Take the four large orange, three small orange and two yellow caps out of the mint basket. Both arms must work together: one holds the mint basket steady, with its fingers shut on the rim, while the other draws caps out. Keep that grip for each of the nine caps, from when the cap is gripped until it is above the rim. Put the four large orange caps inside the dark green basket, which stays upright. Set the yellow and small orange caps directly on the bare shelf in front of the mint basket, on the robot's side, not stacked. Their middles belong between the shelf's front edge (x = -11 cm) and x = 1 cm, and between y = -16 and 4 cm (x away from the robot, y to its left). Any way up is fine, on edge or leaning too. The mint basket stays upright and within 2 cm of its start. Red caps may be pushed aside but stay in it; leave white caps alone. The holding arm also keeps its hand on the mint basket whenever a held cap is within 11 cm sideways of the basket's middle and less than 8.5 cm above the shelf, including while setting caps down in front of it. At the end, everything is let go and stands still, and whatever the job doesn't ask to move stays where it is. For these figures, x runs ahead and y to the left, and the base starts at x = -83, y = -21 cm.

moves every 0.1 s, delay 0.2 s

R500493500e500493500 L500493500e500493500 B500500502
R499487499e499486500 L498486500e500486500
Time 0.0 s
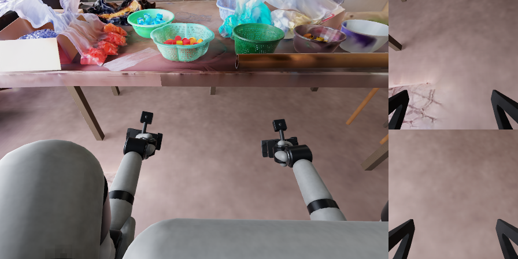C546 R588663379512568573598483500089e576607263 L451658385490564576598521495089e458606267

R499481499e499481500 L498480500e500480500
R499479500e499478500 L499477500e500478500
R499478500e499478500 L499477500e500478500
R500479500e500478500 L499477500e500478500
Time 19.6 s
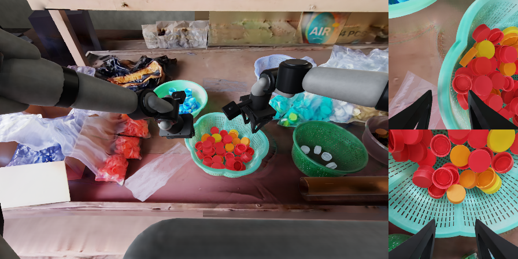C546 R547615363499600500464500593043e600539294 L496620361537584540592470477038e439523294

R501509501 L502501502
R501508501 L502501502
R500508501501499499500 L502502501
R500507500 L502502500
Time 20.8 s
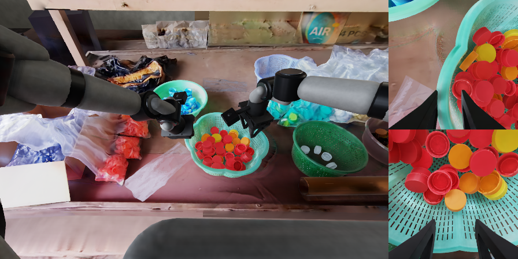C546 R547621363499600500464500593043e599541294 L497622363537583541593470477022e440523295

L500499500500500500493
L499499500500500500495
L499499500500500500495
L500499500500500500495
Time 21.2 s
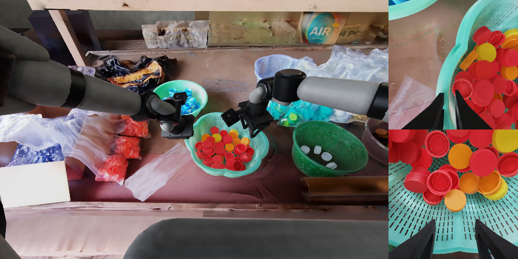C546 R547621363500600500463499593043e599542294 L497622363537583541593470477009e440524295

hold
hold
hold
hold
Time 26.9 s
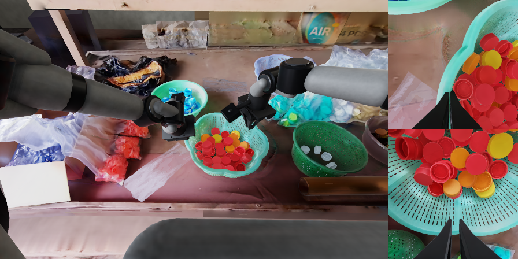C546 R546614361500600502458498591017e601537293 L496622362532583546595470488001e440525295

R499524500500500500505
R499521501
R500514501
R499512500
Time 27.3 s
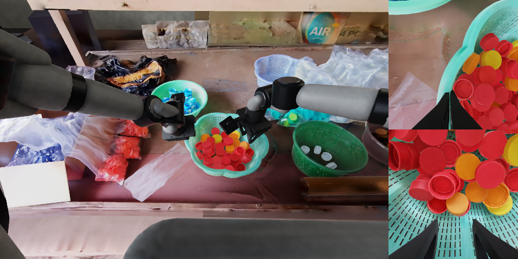C546 R546625359500600500459500591037e600543294 L496622362532583546595470488001e440525295

R498510501
R498510500
R499509500
R499506500
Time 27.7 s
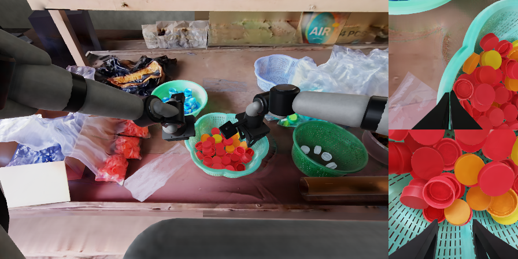C546 R546630360500600500460500592037e599546294 L496622362532583546595470488001e440525295

R499505500
R499506501
R499508501
R499506500
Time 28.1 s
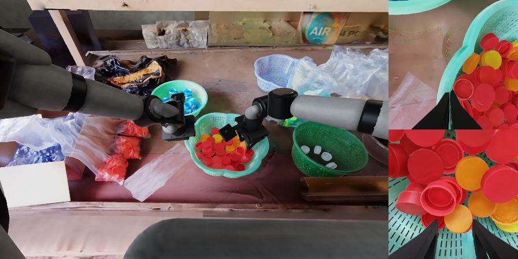C546 R546633359500600500460500592037e598547294 L496622362532583546595470488001e440525295

R499503500
hold
hold
hold
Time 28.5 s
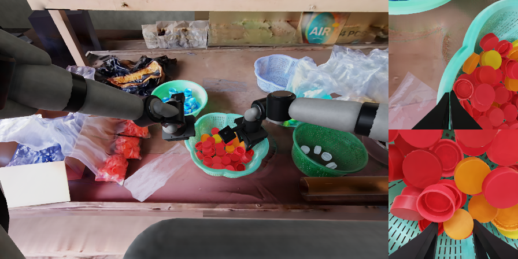C546 R546635360500600500460500591037e598548294 L496622362532583546595470488001e440525295

hold
hold
hold
hold
hold
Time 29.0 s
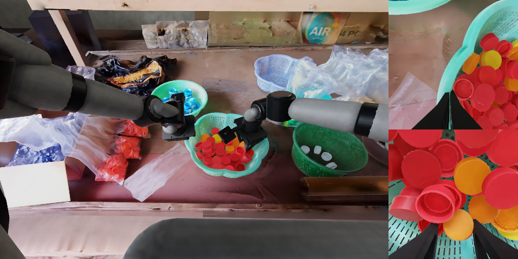C546 R545635360500600500459499591037e598549294 L496622362532583546595470488001e440525295

hold
R500499499500500500495
R500499500500500500495
R500499500500500500492
R500499500500500500492
R501499500500500500492
R500498500500500500492
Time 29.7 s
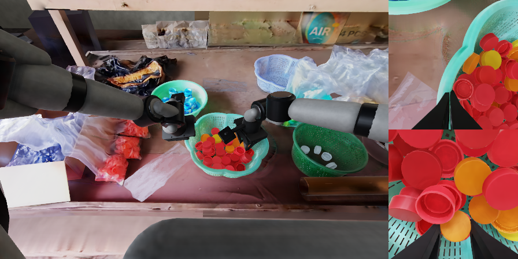C546 R545635360500600500459499591031e598549294 L496622362532583546595470488001e440525295

R500498500500500500495
R500498500500500500506
R499487500
R499476500
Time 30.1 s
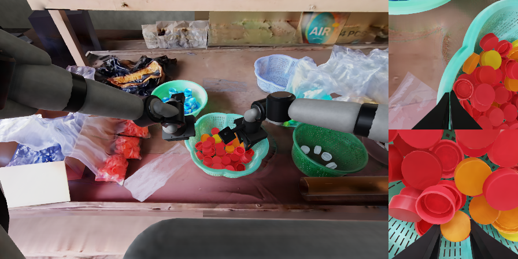C546 R545635360500600500459499591030e598548294 L496622362532583546595470488001e440525295

R498462500
R499453502
R500449503
R500448502
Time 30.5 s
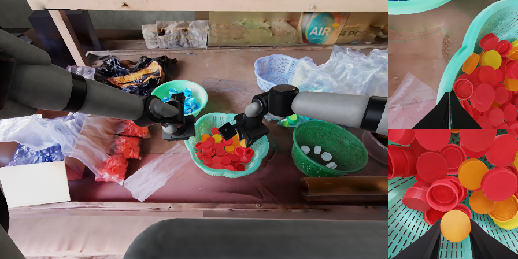C546 R545627359500600499458500591030e599544294 L496622362532583546595470488001e440525295

R500468501
R500486501
R499497498
R499499497
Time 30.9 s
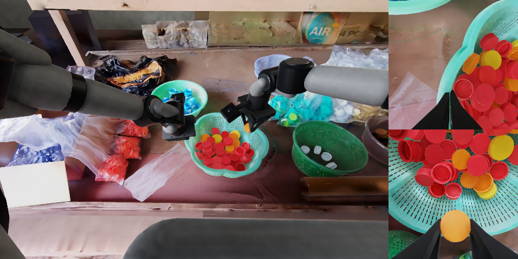C546 R545612361500600502458498591030e601536293 L496622362532583546595470488001e440525295

R499498497
R499498498
R499498499
R499498499
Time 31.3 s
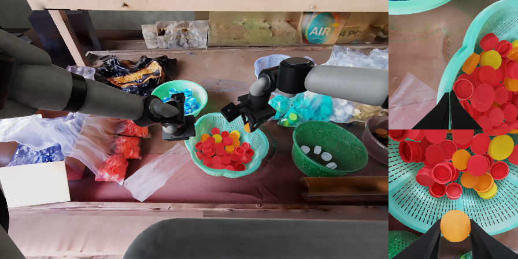C546 R545612360500600501458499591030e601536292 L496622362532583546595470488001e440525295

R499498500
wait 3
R498499489500492500500
R495499477501485499500
R495500471501481499500
R496497476502481499500
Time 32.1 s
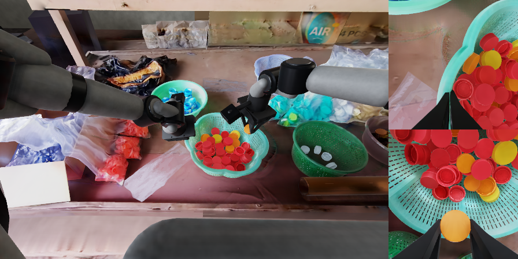C546 R544612356499600499453500588030e602535291 L496622362532583546595470488001e440525295

R498496478503481499500
R497497476503481500500
R496499474502481500500
R497498476503481499500
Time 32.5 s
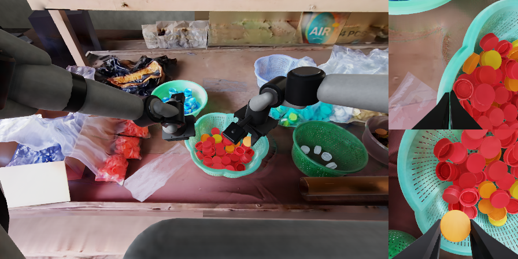C546 R541613344500600500431500573030e606532287 L496622362532583546595470488001e440525295

R496497476503480499500
R495497475502480500500
R495498475502481500500
R495498475502481499500
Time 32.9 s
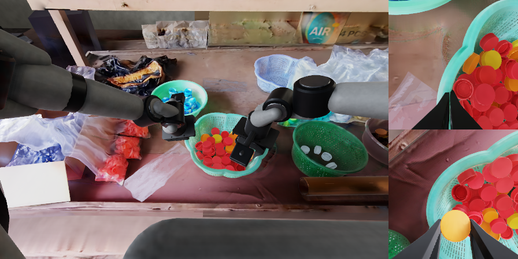C546 R539613333500600501414500552030e608529283 L496622362532583546595470488001e440525295

R495498474502481499500
R495498475503481500500
R495502475503481500500
R495506475504481500500
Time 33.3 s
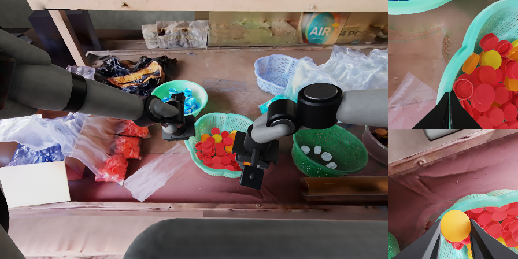C546 R537613322501600502404500528030e610527280 L496622362532583546595470488001e440525295

R496518482506485500500
R497529489508489499500
R498527493507493500500
R496524497505496501500
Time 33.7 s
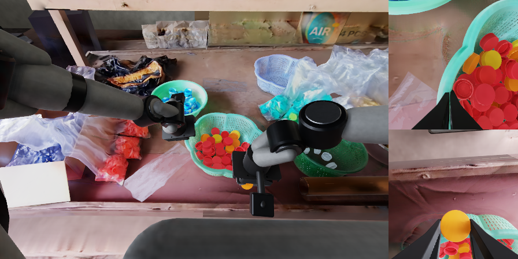C546 R536618313501600510400500505030e610527278 L496622362532583546595470488001e440525295

R498522504505499500500e494508508
R499521506505500500500e493507509
R499518503504499500500
R498512506504499501500
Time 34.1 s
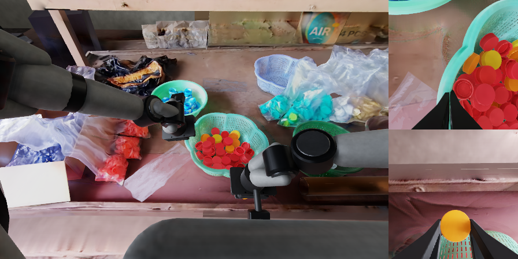C546 R535628311501599516400500502030e610532279 L496622362532583546595470488001e440525295

R499510504503499501500
R500509501
R500508503
R500508504
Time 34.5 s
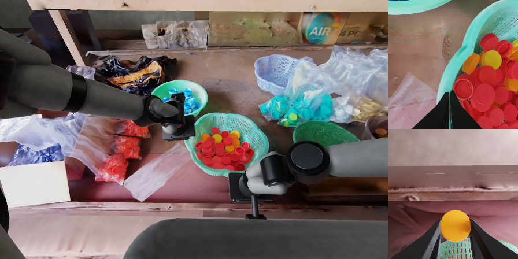C546 R535633312500598520400500501030e609535281 L496622362532583546595470488001e440525295

R499508504
R499507503
R499505503
R500503503501500500514
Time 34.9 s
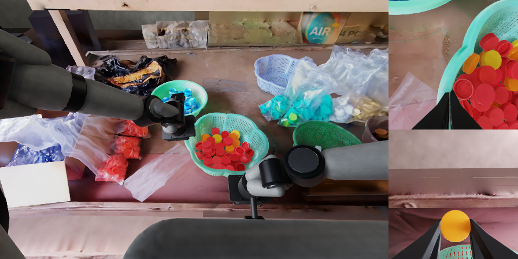C546 R535636313500598520400500501030e608537282 L496622362532583546595470488001e440525295

R500501503501500500511
R500500503501499500506
R500500503
R500500502
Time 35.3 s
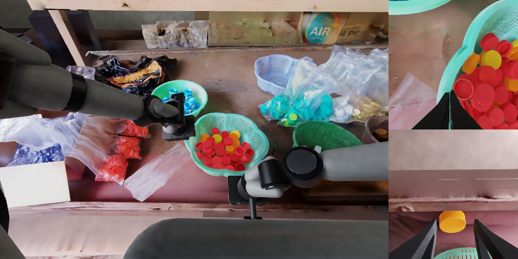C546 R535637313500598520400500502041e608538282 L496622362532583546595470488001e440525295

R500500502
hold
hold
hold
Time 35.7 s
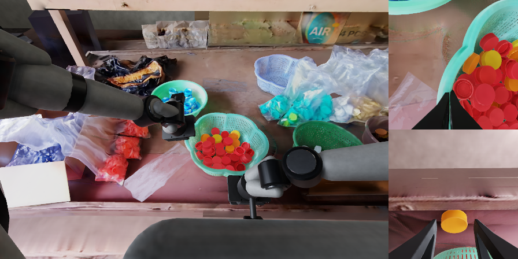C546 R535637313500598520400500501041e608538282 L496622362532583546595470488001e440525295

hold
R500477497498500500500
R499456494496500500500
R499441498492499500500
R502443504489499499500
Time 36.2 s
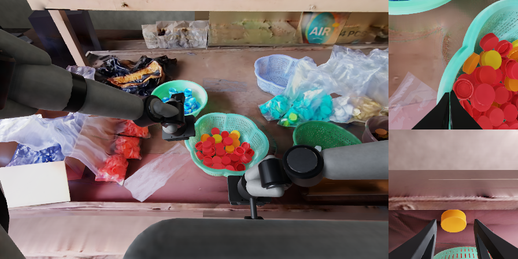C546 R534633312499598518400499500041e608536282 L496622362532583546595470488001e440525295

R502460517492496499500
R501477528495492499500
R502488530495492499500
R497492529496491500500
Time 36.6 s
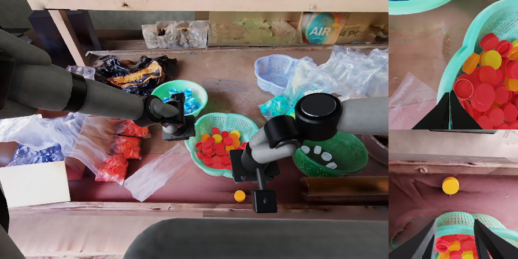C546 R534615317499600507400499495041e608525281 L496622362532583546595470488001e440525295

R496496531498490500500
R496498533498490501500
R495499531498490501500
R495499533498490501500
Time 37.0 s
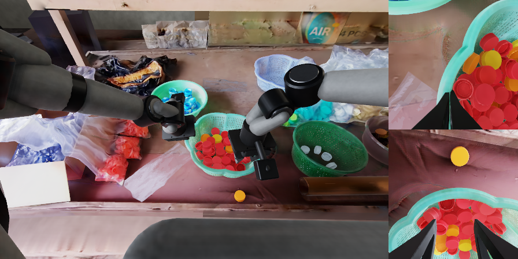C546 R535612330500600503402500483041e603527288 L496622362532583546595470488001e440525295

R495499533499490501500
R495502533499490501500
R495507531498490501500
R495508528498491501500
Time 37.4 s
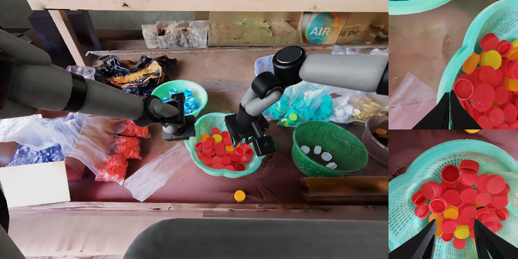C546 R535612345498600501405499470041e595532296 L496622362532583546595470488001e440525295

R495505515498494500500
R495510506499496500500
R496513504
R499516502
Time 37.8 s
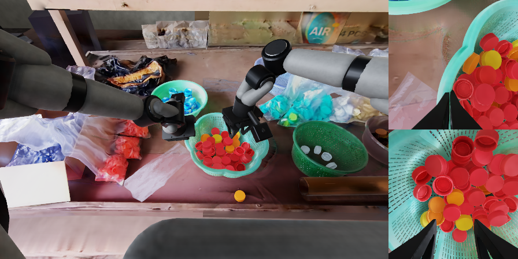C546 R534615355498600500408498460041e587538303 L496622362532583546595470488001e440525295

R499512501499499501500
R499508502
R499507502499499500500
R499507501
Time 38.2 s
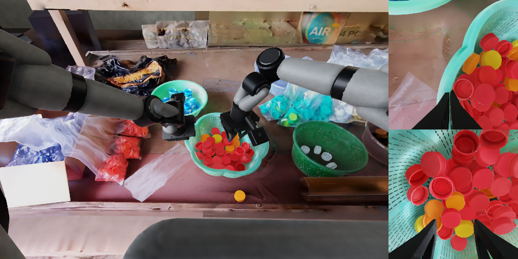C546 R534621356498600499409498459041e585543304 L496622362532583546595470488001e440525295

R498506501500498500500e495499502
R499505501e496497502
R500504501
R499500503
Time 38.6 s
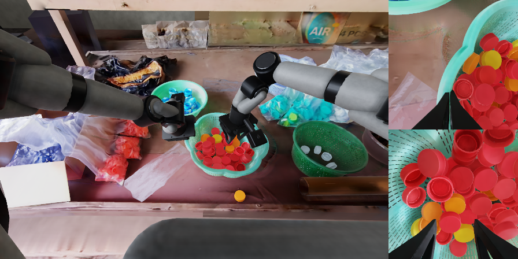C546 R533624356498600498410497457041e584545305 L496622362532583546595470488001e440525295

R499499502
R499498502
R500497502
R500497502
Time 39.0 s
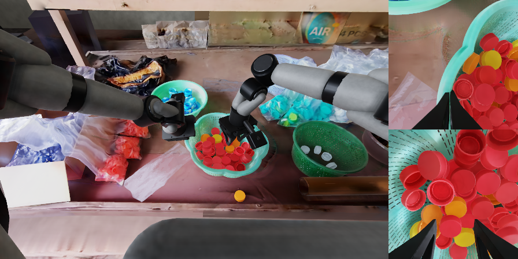C546 R534625356498600498410498456041e583545305 L496622362532583546595470488001e440525295

R500498502
R500498502
R500498501
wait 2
R499508502499502502500
R497515503498504503500
R498518501498504503500
R496515498
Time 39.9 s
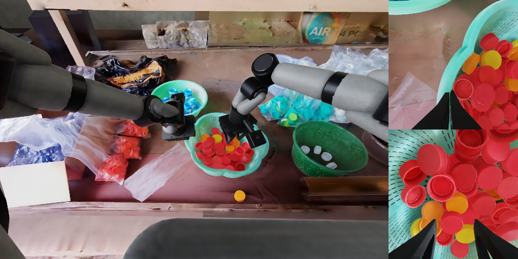C546 R533626358496600499409496459041e583546305 L496622362532583546595470488001e440525295

R496511499
R497509499e495499501
R498507500e495497502
R500504499
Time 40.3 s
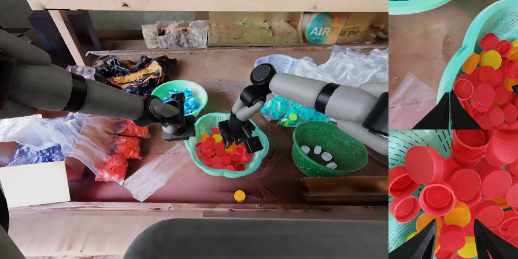C546 R533632358494600498408494461041e582551305 L496622362532583546595470488001e440525295

R499502501
R498504501
R499506501
R499505499
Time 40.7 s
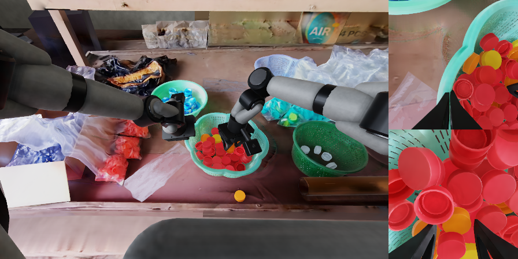C546 R533635358495600498408494461041e581551305 L496622362532583546595470488001e440525295

R499502498
hold
Re498495501
R499499500e498495501
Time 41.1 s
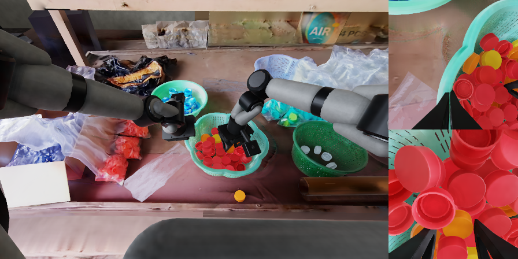C546 R533636358495600498408494461041e580552305 L496622362532583546595470488001e440525295

hold
R499498500
hold
hold
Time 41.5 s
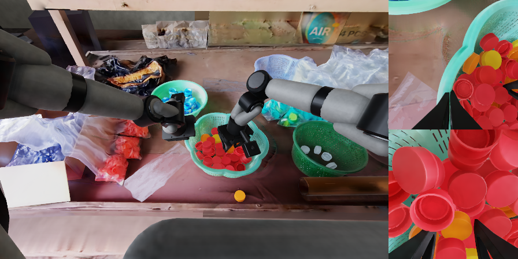C546 R532637358494600497408494461041e580551305 L496622362532583546595470488001e440525295

R499498500
hold
hold
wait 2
R500499500500501500495
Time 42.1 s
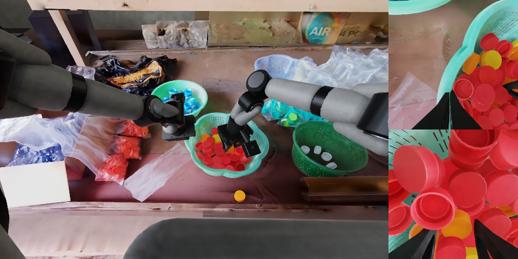C546 R532637358494600498408494461041e580551306 L496622362532583546595470488001e440525295

R500499500500501500495
R500499500500500500492
R501499500500500500492
R501499500500500500492
R501499500500500500492
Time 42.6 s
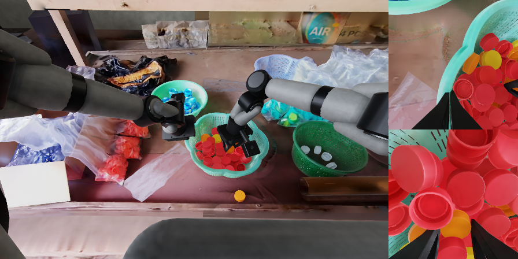C546 R532637358494600498408494461032e580551306 L496622362532583546595470488001e440525295

R500499500500500500495
R500499500500500500495
R500487500500500500506
R500475500
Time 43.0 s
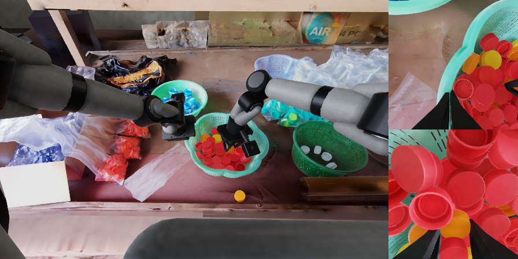C546 R532637358494600498408494461030e580550306 L496622362532583546595470488001e440525295

R501459502
R503452503
R503450502
R503450501
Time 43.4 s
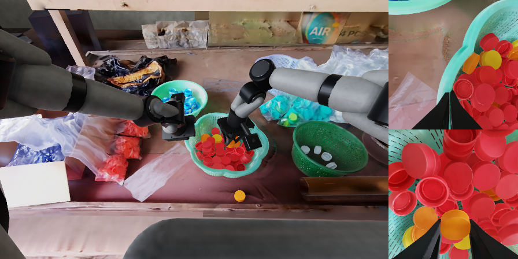C546 R532627358493600497408493462030e581544306 L496622362532583546595470488001e440525295

R502469500
R502487501
R501500497
R501501497
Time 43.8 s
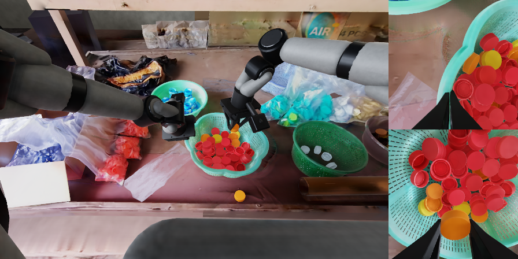C546 R532611360494600499408494462030e582533305 L496622362532583546595470488001e440525295

R501500497
R500500498
R500500498
R499499498
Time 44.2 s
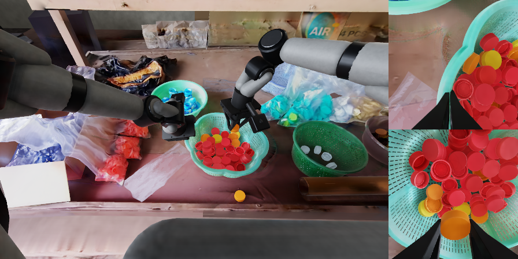C546 R533611359494600499408494462030e582533305 L496622362532583546595470488001e440525295

hold
hold
hold
hold
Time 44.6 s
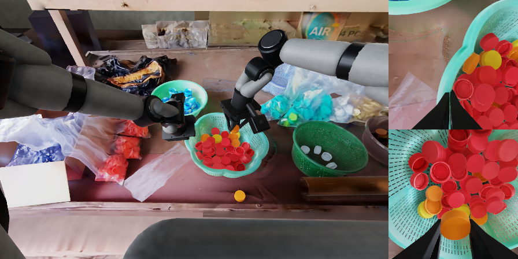C546 R532612359494600498408494461030e583533304 L496622362532583546595470488001e440525295

R495499486503506499500
R489499473505511499500
R491497475505511500500
R494494481507513499500
R493496476508515499500
R491498473505511499500
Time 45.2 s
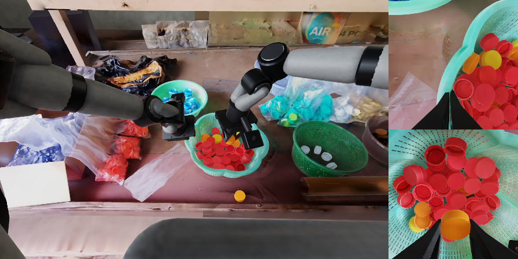C546 R528613348495600504404496473030e589528300 L496622362532583546595470488001e440525295

R491497476506511500500
R491497476508514499500
R491497475506511499500
R492498477506511499500
